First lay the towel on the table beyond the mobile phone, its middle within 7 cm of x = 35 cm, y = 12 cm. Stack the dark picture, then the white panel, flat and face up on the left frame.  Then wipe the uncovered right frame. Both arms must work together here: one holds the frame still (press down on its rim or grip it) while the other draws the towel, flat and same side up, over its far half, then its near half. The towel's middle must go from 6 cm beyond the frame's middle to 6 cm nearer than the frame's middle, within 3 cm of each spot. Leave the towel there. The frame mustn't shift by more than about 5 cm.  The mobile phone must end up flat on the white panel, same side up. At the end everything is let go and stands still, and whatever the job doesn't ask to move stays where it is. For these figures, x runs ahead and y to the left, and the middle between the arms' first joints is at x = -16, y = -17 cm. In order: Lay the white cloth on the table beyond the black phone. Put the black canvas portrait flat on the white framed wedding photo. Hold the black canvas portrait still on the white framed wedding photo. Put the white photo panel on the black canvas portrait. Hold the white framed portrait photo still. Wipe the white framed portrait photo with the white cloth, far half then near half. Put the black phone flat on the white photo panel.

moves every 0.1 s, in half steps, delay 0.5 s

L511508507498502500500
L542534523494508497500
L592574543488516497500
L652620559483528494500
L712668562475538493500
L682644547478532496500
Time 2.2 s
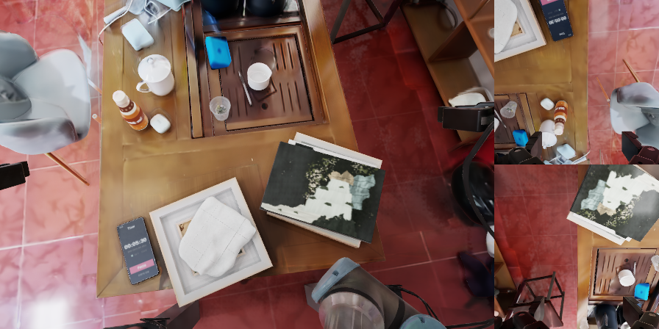C573 R586607304495586551401502488087 L407611280495589545400499490087

L718676529474538497500
L664632512480528498500
L705668489474536501500
L657630483480528502500
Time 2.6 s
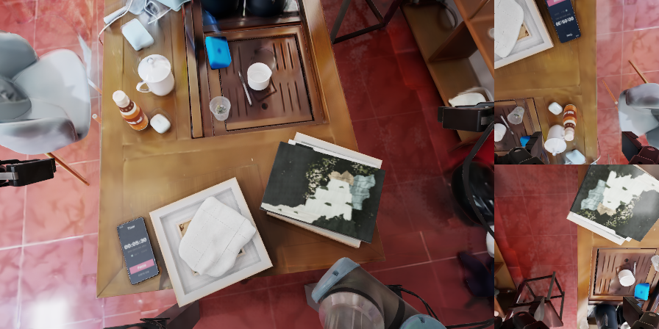C573 R586607304495586551401502488087 L416618285498591542400500496087

L696668454473536503500
L648630456479528504500
L680668422475534505500
L690694385473540509500
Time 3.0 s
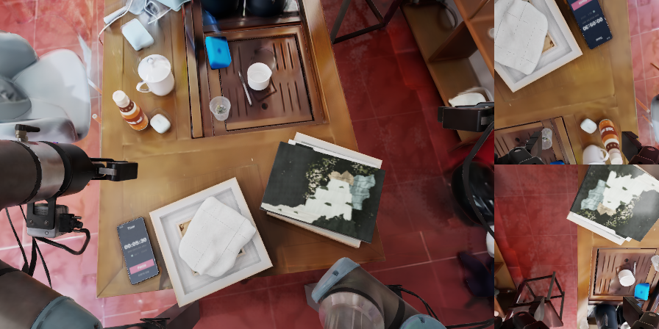C573 R586607304495586551401502488087 L438635290505594534400502509087

L654660399477532509500
L652674368476536513500
L631670352476536515500
L596634378483530512500
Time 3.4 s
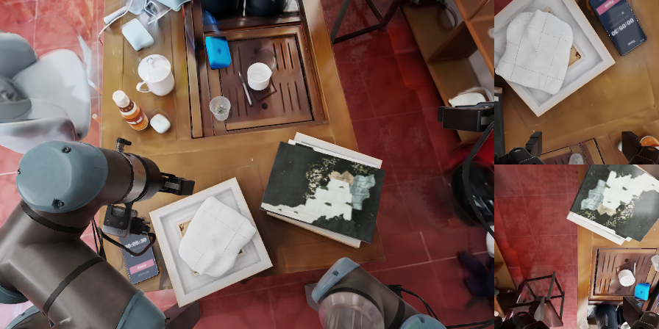C573 R586607304495586551401502488087 L462655286508597522403503524087

L581628374483528512500
L561610384485526512500
L545588404489520511500
L528562431491514507500
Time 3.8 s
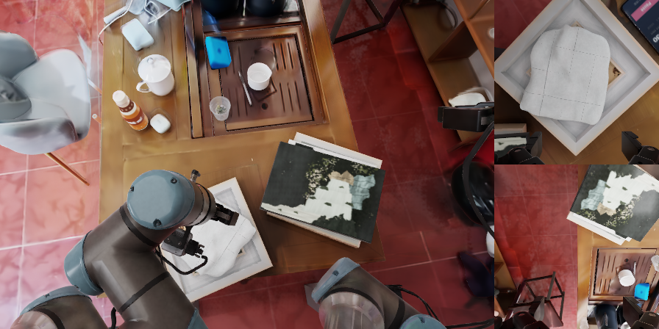C573 R586607304495586551401502488087 L482676274507599511407502538087

L515538457495508506500
L507520477
L503510488
L503504494
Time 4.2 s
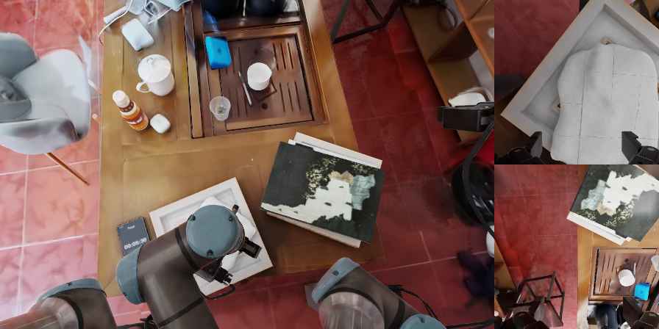C573 R586607304495586551401502488087 L493692259503600503413501549087

hold
hold
hold
hold
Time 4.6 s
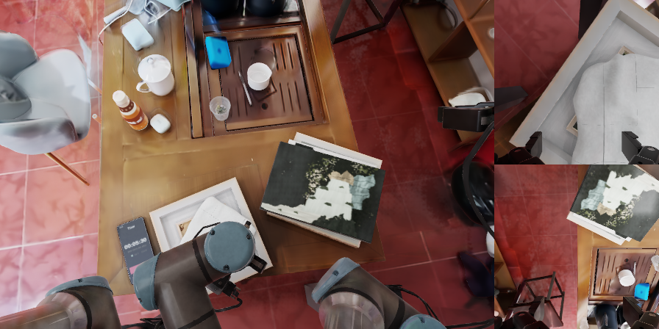C573 R586607304495586551401502488087 L496698252500600500415500553087

hold
L500502502500500500460
L500504502500500500460
L500506502500500500460
L500508502
L498508500500500500473
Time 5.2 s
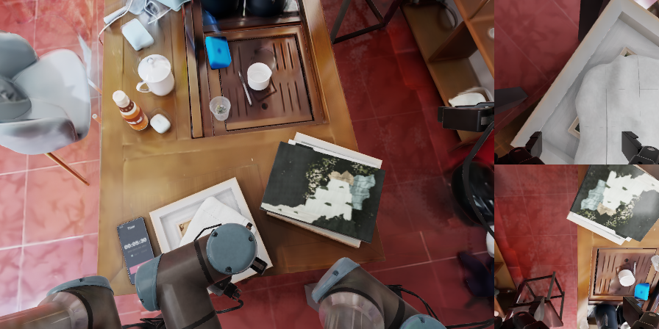C573 R586607304495586551401502488087 L496698252500600500415500553087

L498508500500500500488
L498508500
L500508500
L500508500
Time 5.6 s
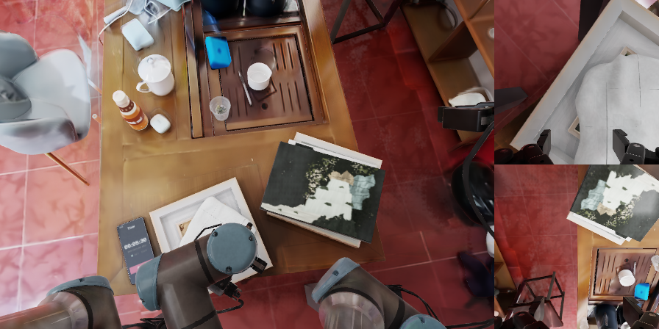C573 R586607304495586551401502488087 L496699252500600500415500553063

L500508500
L500508500
L500508500
L500510500
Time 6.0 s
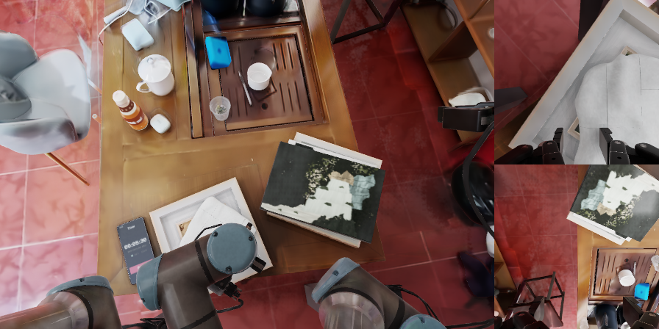C573 R586607304495586551401502488087 L496700252500600500415500553044

L498510500
L498510500
L500500500
L500500500
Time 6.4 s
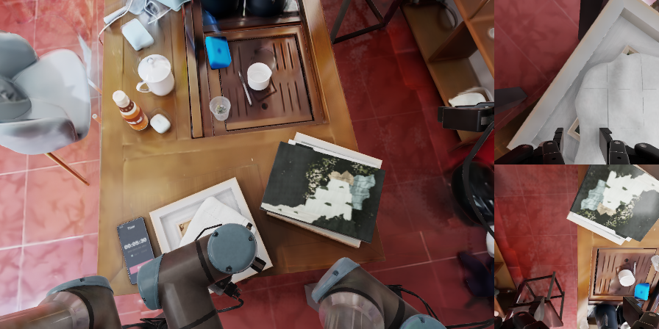C573 R586607304495586551401502488087 L496701252500600500415500553044

L500496500
hold
hold
L502496500
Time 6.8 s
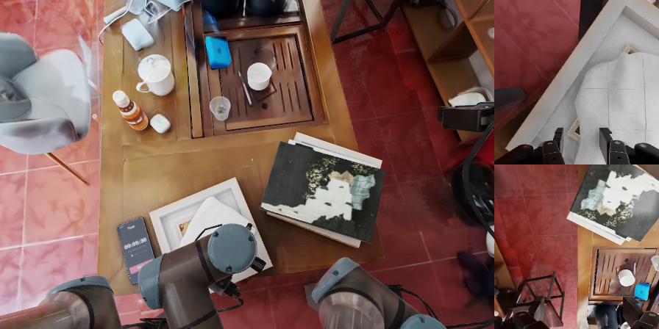C573 R586607304495586551401502488087 L496701252500600500415500553044

L502496500
L502498500500500500460
L502498500500500500460
L502500500500500500460
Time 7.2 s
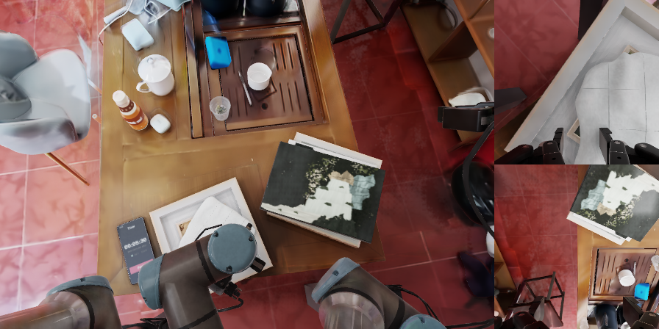C573 R586607304495586551401502488087 L496702252499600500415499553044

hold
L500500500500500500473
L500502500500500500488
L500502500500500500490
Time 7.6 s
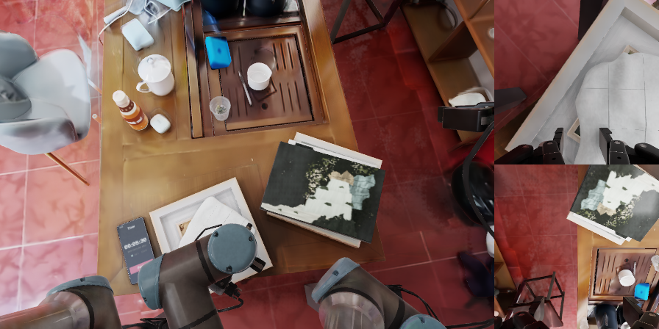C573 R586607304495586551401502488087 L496701252499600500415500553043

L500500500500500500490
L500500500500500500490
hold
hold
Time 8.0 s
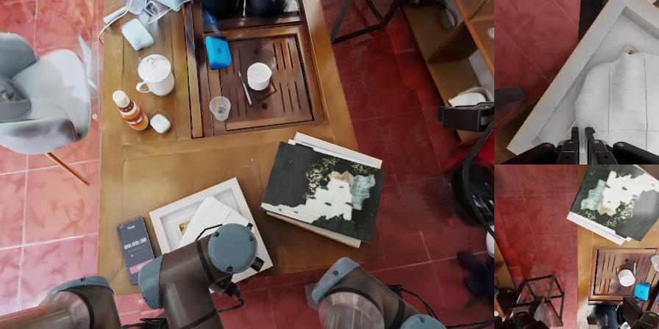C573 R586607304495586551401502488087 L496701252499600500415500553010

hold
hold
hold
L500502500
L500504500
L500504500
L500500500
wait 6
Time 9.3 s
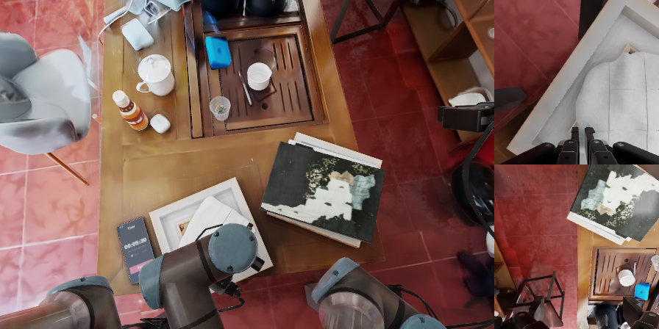C573 R586607304495586551401502488087 L496701252499600500415500553009

hold
L504490502
L507462509
L510418515
L508368521
L499324524
L484294520
L468286513
L457300505
L458340499
L468392498
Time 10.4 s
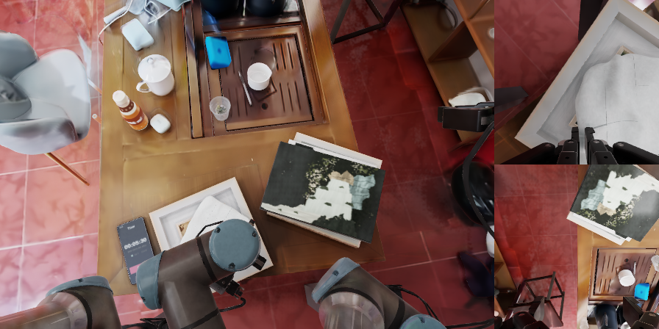C573 R586607304495586551401502488087 L497693253499600500415499553009

L480436498
L490466499
L496484500
L498492500
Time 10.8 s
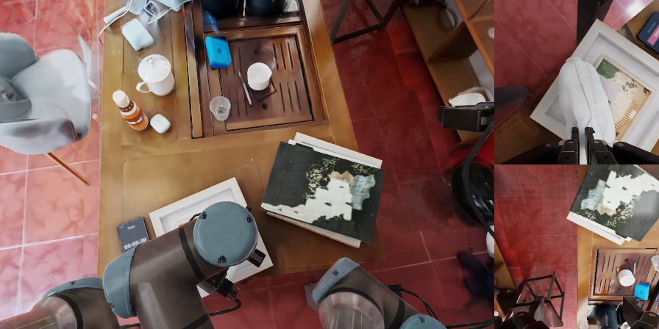C573 R586607304495586551401502488087 L495669255499600500415500553009

L500496502
hold
hold
hold
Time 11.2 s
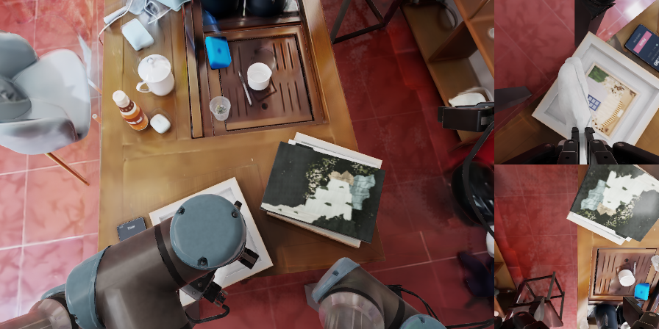C573 R586607304495586551401502488087 L491659255499600500415500553009

hold
hold
hold
L495500506
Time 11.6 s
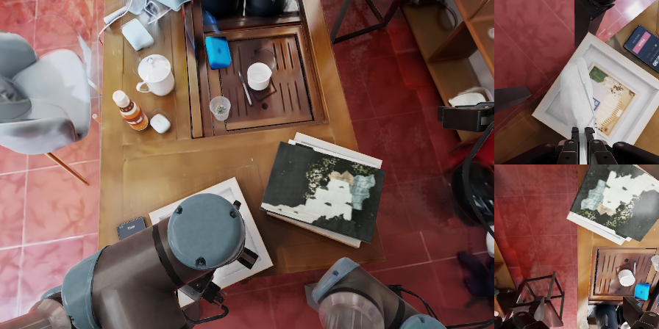C573 R586607304495586551401502488087 L491658255499600500415500553009

L486500521500496500491
L467498545500488500491
L445496574500480498491
L416494603500472498491
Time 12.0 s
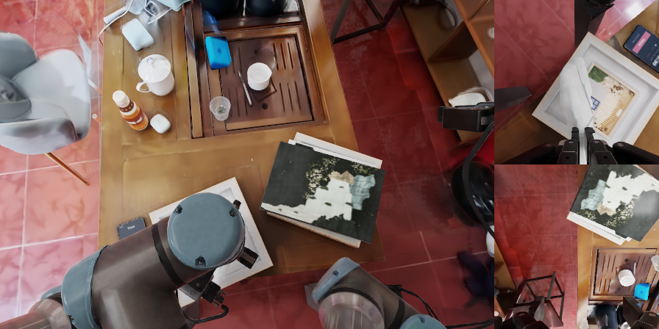C573 R586607304495586551401502488087 L491658255499600500415500553009

L387494628500466500491
L353494646500460500491
L319496655500454500491
L287498657500450500491
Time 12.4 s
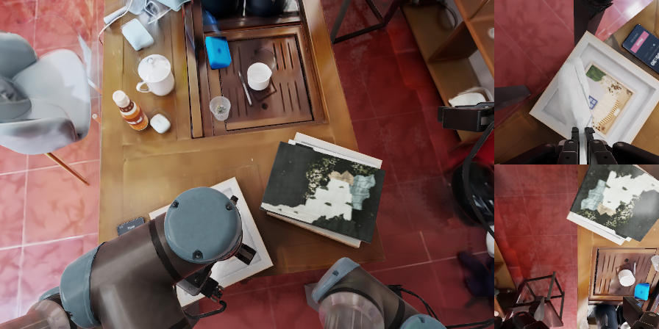C573 R586607304495586551401502488087 L490658256499600500415500552009

L328498617500462500491
L307500609500460500491
L286502597500460500491
L256504589500456500491
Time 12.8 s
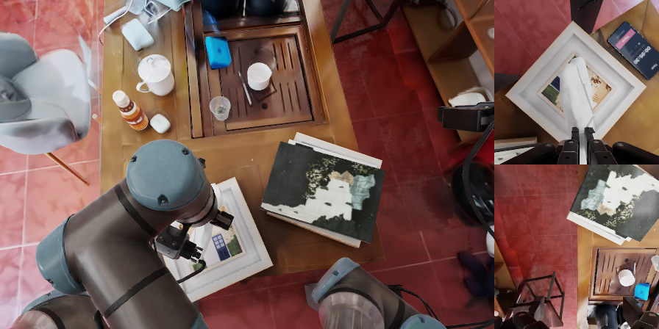C573 R586607304495586551401502488087 L480657269500600500409500541009

L301504566500464500491
L291504553500464500491
L287506536500464500491
L280506525500464500491
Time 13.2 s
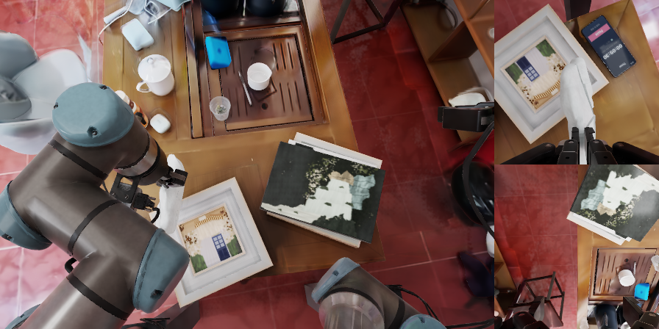C573 R586607304495586551401502488087 L455657288500600500402500522009

L287506512500466500491
L314506503500470500491
L360504496500478500491
L408504496500486500491
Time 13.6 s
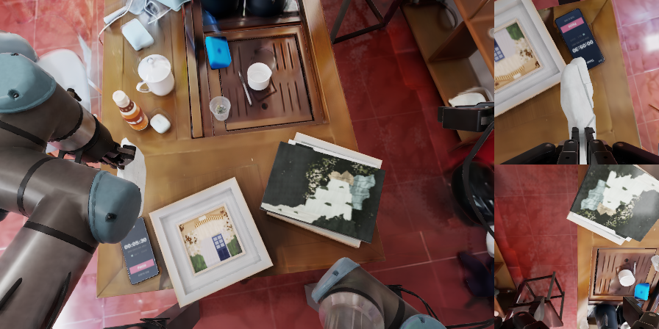C573 R586607304495586551401502488087 L429658297500600500400500506009

L448502496500492500491
L474500499
L488500499
L494500499
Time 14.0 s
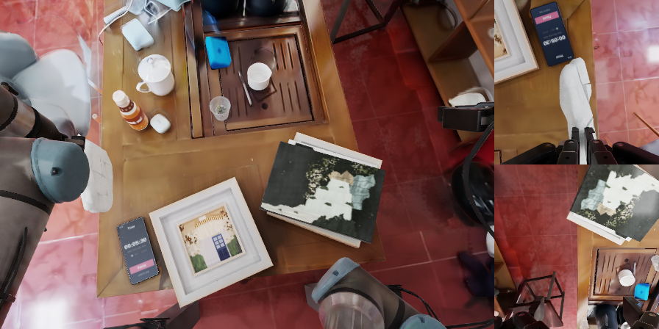C573 R586607304495586551401502488087 L404658300500600500400500491009

hold
hold
hold
hold
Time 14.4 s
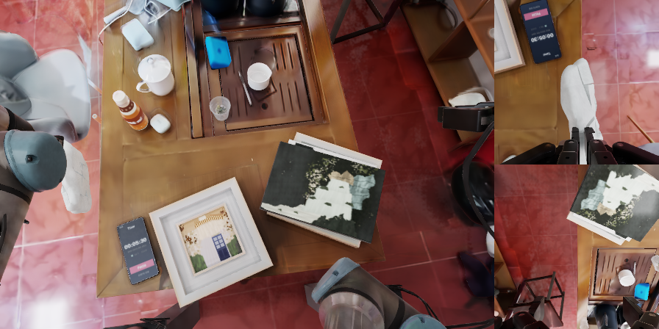C573 R586607304495586551401502488087 L395659299500600500401500487009

L511512509
L541548529
L583598552
L631654567
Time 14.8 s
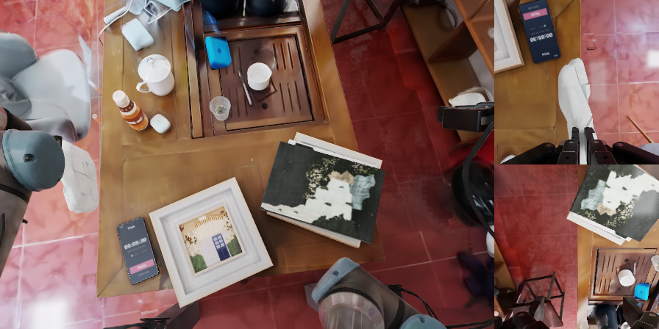C573 R586607304495586551401502488087 L395659299500600500401500487009

L673698568
L645666551
L661678536
L661676516
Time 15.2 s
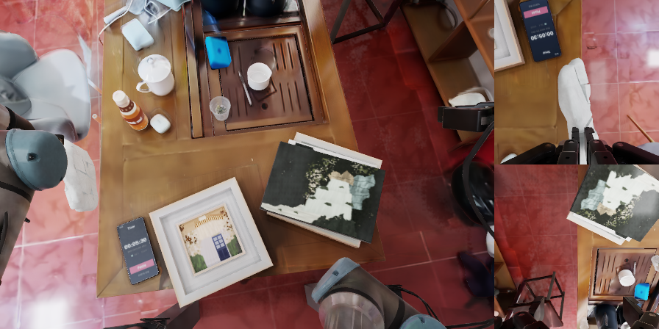C573 R586607304495586551401502488087 L395659300500600500401500487009

L657670504
L631642495
L592598490
L555560490
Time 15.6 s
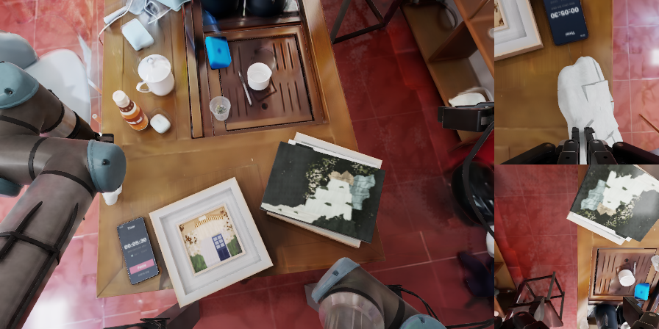C573 R586607304495586551401502488087 L413680309500600500401500487009

L529532491
L515516494
L507510495
L502506496
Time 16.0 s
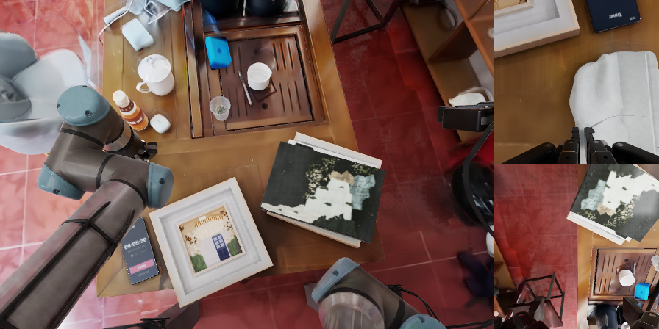C573 R586607304495586551401502488087 L431699311500600500401500487009

hold
hold
hold
hold
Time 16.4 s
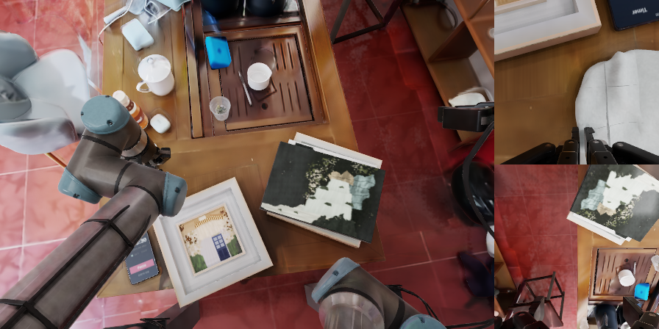C573 R586607304495586551401502488087 L436704310500600500401500487009

L498496502
hold
hold
L500496502
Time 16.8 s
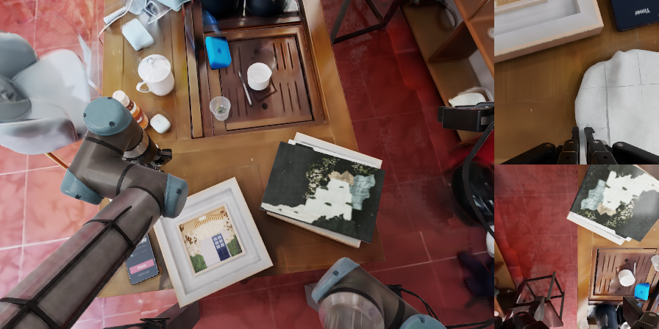C573 R586607304495586551401502488087 L436705310500600500401500487009

L502496502
hold
hold
hold
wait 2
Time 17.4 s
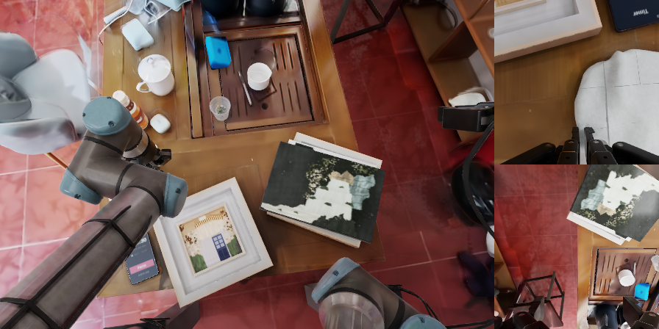C573 R586607304495586551401502488087 L436705310500600499401500487009

L500502500500500500535
L500502500500500500535
L498502500500500500535
L498502500500500500535
L498502498500500500522
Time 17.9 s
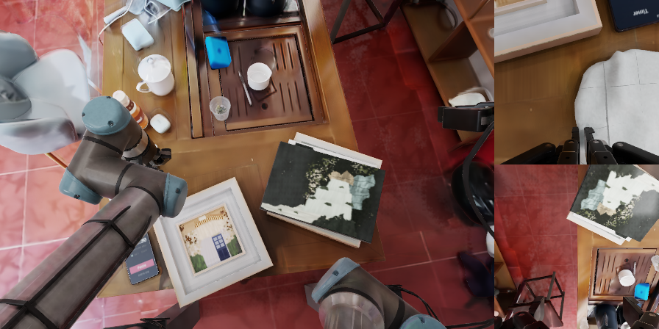C573 R586607304495586551401502488087 L436705310500600500401500487009

L498502498500500500506
hold
hold
hold
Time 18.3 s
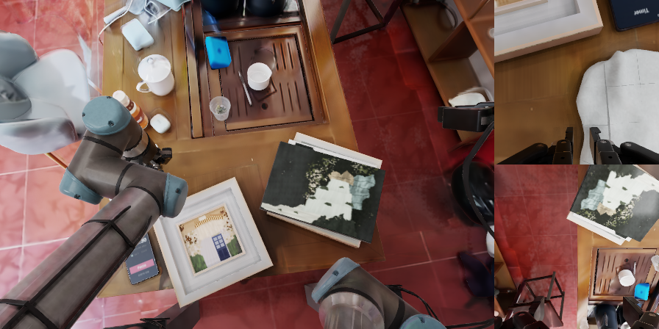C573 R586607304495586551401502488087 L436705310500600500401500487029

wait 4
L500466500
L498434500
L478398496
L458372493
L437356487
L423348483
L414342480
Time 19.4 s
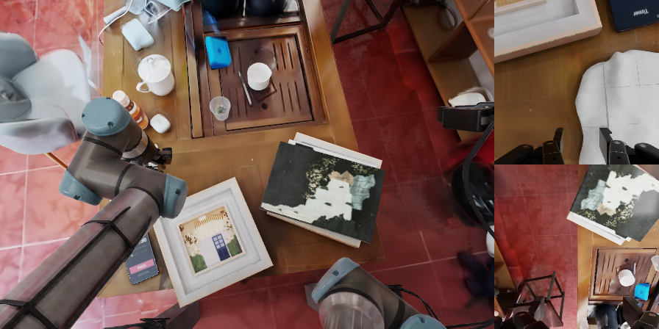C573 R586607304495586551401502488087 L436704310500600500401500487043

L431378484
L429378484
L428376482
L420364481
